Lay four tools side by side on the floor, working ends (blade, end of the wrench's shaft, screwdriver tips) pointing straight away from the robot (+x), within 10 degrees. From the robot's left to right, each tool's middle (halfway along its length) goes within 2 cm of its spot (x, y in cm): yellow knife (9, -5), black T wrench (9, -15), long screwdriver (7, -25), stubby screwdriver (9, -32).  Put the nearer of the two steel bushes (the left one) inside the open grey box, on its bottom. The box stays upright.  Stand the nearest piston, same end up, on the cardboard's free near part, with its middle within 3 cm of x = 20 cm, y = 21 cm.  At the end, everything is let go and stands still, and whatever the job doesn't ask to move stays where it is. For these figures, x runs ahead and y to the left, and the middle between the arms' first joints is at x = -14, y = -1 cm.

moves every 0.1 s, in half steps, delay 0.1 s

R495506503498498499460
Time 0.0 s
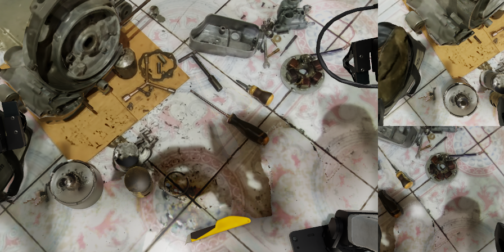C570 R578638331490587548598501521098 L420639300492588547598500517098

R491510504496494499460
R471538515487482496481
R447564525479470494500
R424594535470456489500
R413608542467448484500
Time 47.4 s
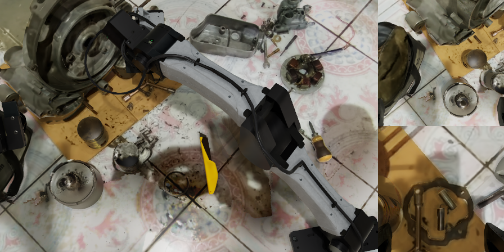C570 R479694367496584555600500506080 L420639300492588547598500517098

R504512501
R502516501
R501516498
R501516498
R501516498
R501516498
R501514498
R501514498
R501514498
R501514498
R501514498
R501514498
R500512500
R500510500
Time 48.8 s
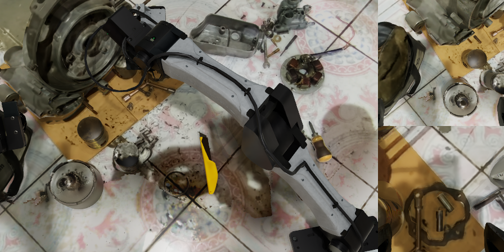C570 R479694367497584555600500506080 L420639300492588547598500517098

R498506499
hold
R498494499
R498494499
R498502499498500501460
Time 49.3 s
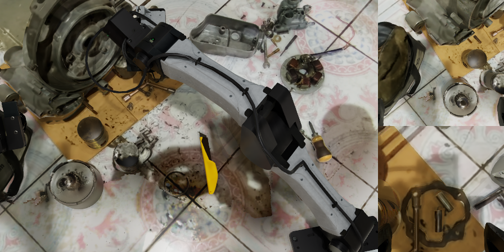C570 R479696367498584554600499505080 L420639300492588547598500517098

R498510499493498502460
R496536501484498504465
R493556502477498508483
R491566504479498507492
R490566499482500505500
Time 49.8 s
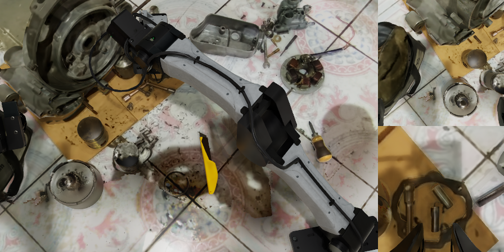C570 R481705367499590544600499506025 L420639300492588547598500517098

R486546498489500503500
R484528499495500505500
R484508504500502506500
R487504503500502506500
R487502503500502506500
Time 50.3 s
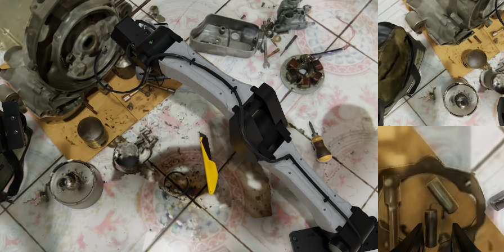C570 R481712366500592539600497506025 L420639300492588547598500517098

R487502503
R489504501
R489502501
R492502500
R494502500
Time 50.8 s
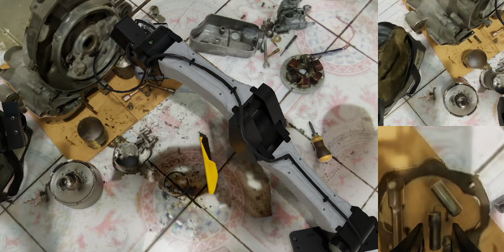C570 R480713367499592539600499505025 L420639300492588547598500517098

R496502499
R496502499
R496502499
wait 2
R498502499500498500476
R498502499500500500476
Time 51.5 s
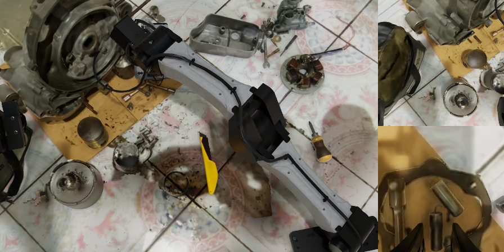C570 R479713367497592539600501505009 L420639300492588547598500517098

R504502499499500496492
R504500499501500496492
R504500499501500496492
R506490500502500499492
R506478500
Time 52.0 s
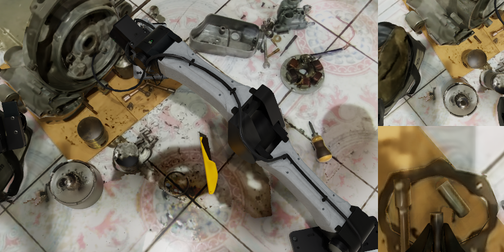C570 R479713367497592539600501505009 L420639300492588547598500517098

R508434500507498504492
R508390500512496508492
R531350509512498508492
R548312522514500510492
R586326541511506512492
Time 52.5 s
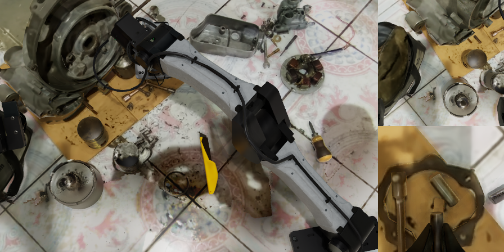C570 R483706365499593537600498506009 L420639300492588547598500517098

R612354561513510514492
R639394560506512510492
R649430553499510504492
R645452545493510502492
R638456541493508502492
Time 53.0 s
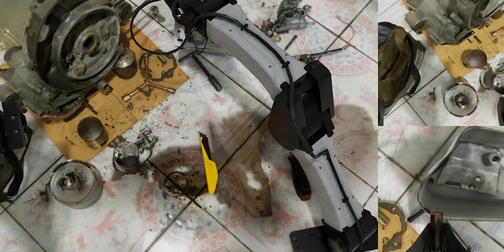C570 R507694376501593537600501494009 L420639300492588547598500517098

R623450535495506503492
R611442527495504503492
R572446516499500504492
R537452515503498505492
R509456511507494506492
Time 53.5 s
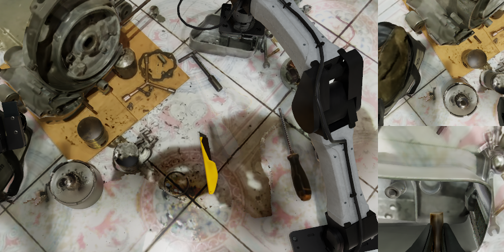C570 R533697383507596526599497485009 L420639300492588547598500517098

R498462508507494506492
R495464505507494506492
R495462505507496506492
R495462505507496504492
R496462505507496504492
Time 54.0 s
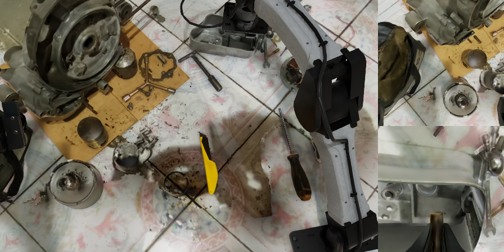C570 R533697383505597526599498486009 L420639300492588547598500517098

R496462505507496504492
R496462505507496504492
R496464505507498504492
R498464506507498504492
R499466504507500504492
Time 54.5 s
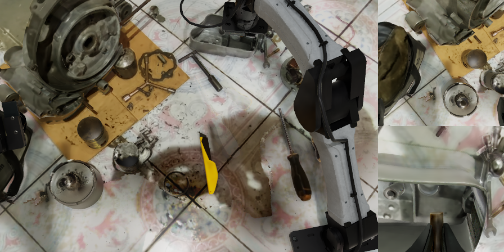C570 R532696383504596526599499487009 L420639300492588547598500517098

R499470504506500502492
R501476502
R502488501
hold
R502506499
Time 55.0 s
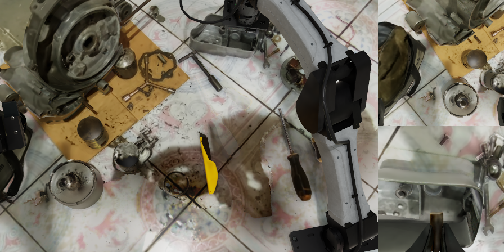C570 R532692384503596529599501488009 L420639300492588547598500517098

R502506499
R502506499
R502506499
R502506501
R502506501
R502506501
R502506501
R502506501
R500506500
R500506500
R500506500
R501510498496500501492
R501516498489502501492
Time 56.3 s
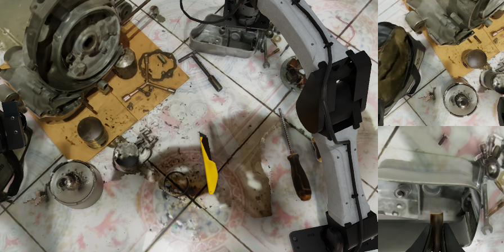C570 R532692384503596529599500488009 L420639300492588547598500517098

R501542496478504504492
R499576502469506508492
R501610498469506508492
R496620501477504508492
R491592495486502506492
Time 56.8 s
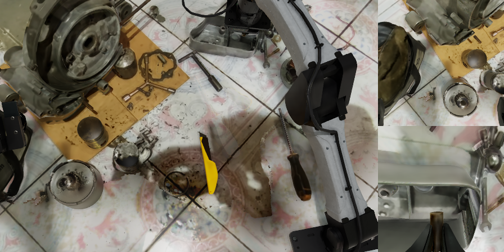C570 R534699384503598517599499486009 L420639300492588547598500517098

R493578488488502505492
R496564486489502503492
R496542484489502503492
R494520492495502505492
R494520492495502505492
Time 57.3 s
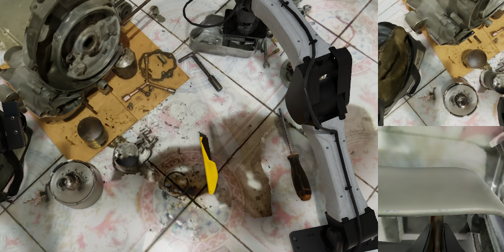C570 R533707383503599514599499486009 L420639300492588547598500517098

R496520493495502505492
R496520493495502505492
R498516493
R499512496
R501506498
hold
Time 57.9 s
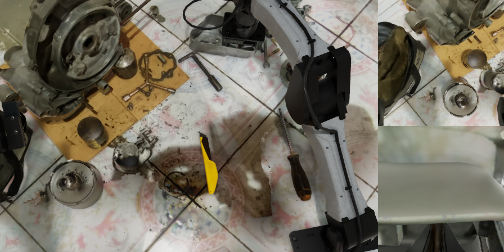C570 R533710382501599512599501485009 L420639300492588547598500517098

hold
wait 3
R500498500501500498514
R500498500501500498513
R499496502501500498510
R499496502
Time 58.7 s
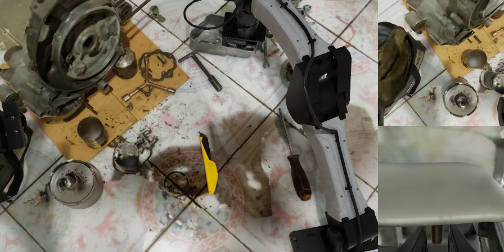C570 R533710382501599512599501485021 L420639300492588547598500517098

R499478502504500501500
R499464502506500502500
R490418497514492502500
R484372491524484505500
R447368466532454503500
R413386446539426501500
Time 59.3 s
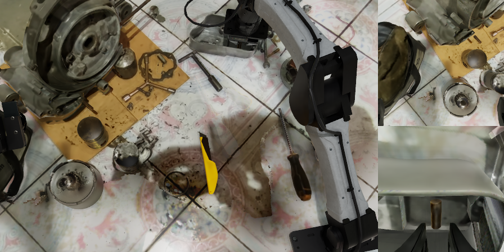C570 R532699382497598520599505489021 L420639300492588547598500517098

R383436415536400498500
R373480398531388494500
R410508414519408493500
R441512438510430493500
R467508464505456495500
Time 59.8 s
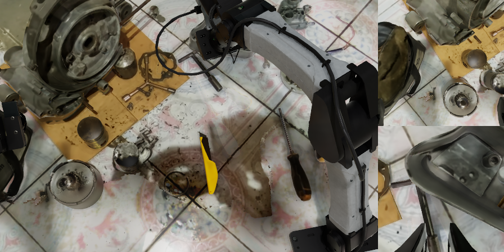C570 R512694369481592534591504541021 L420639300492588547598500517098

R483504481503474497500
R489492488502484499500
R488486490504488501500
R488486490502490501500
R488488490502492501500
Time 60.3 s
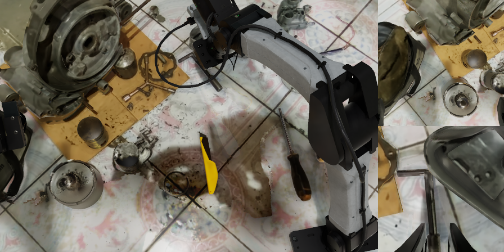C570 R511697367480593532586501551021 L420639300492588547598500517098

R488486490502492501500
R488486490502492501500
R490486491501492502500
R492488492
R495488495
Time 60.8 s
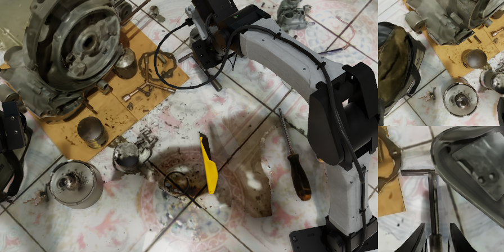C570 R510696367479592532585501553021 L420639300492588547598500517098

R499494496
hold
R501504498
R501504498
hold
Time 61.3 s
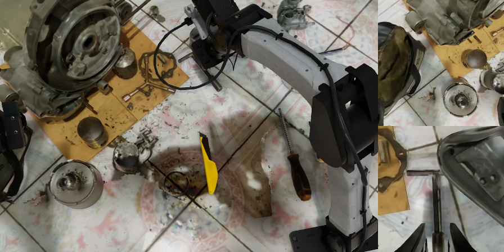C570 R509695366478592532584501555021 L420639300492588547598500517098

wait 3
R500510500500502500516
R498520499501500498516
R496544501501500498507
R493566504
R498584501
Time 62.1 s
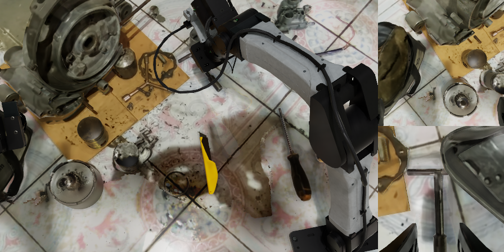C570 R508698366477592533583501555036 L420639300492588547598500517098

R502596499
R505596497493500494500
R508594494491500493500
R507574496491502493500
R507558498493502494500
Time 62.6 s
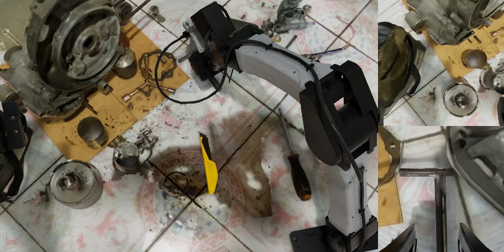C570 R508707366476591534583501555036 L420639300492588547598500517098

R506546500495502495500
R506544500495502495500
R507544498493502494500
R504542499495502495500
R504536499495502496500
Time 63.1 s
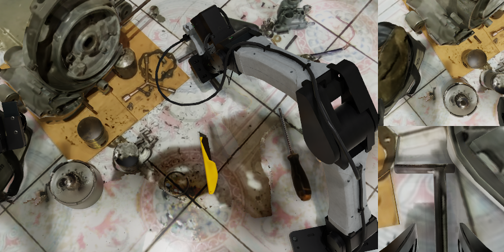C570 R508711365477592533583501555036 L420639300492588547598500517098

R502520501
R502506501
hold
hold
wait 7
R502502501501500498464
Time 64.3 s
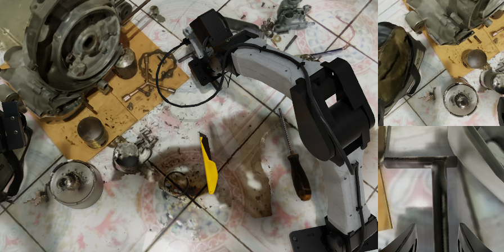C570 R508713365477592532583501555036 L420639300492588547598500517098

R502502501500500500464
R501502498498498499486
R501502498498498499486
R499502498500498500486
R505488491
R511472482
R517438468500490500490
R524404453500482500490
R527398433503450503490
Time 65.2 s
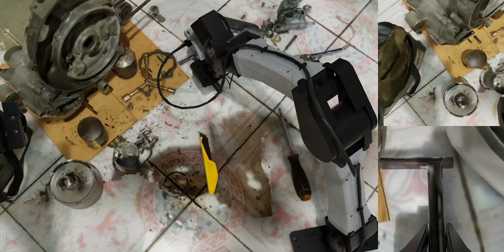C570 R511713362480594529583501556015 L420639300492588547598500517098

R523400427510420509490
R530416409511390513490
R536434396511372513490
R536444386513360514490
R531448382514352518490
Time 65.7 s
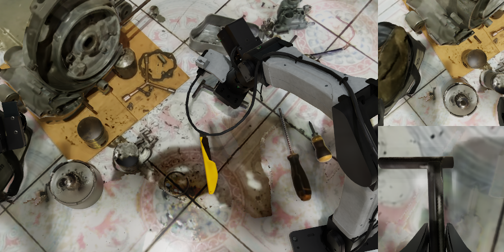C570 R520707342470595508545506589015 L420639300492588547598500517098

R529448383514350523490
R530450386516350525490
R529460392517354528490
R529472398517360528490
R520500422515386527490
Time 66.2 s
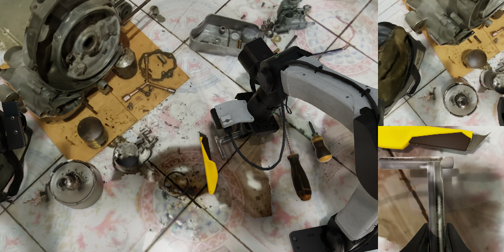C570 R531705314473592472452513587015 L420639300492588547598500517098

R514526444514412523490
R503532468514442518490
R496530484511466513490
R495518495506482510490
R498510493503488505490
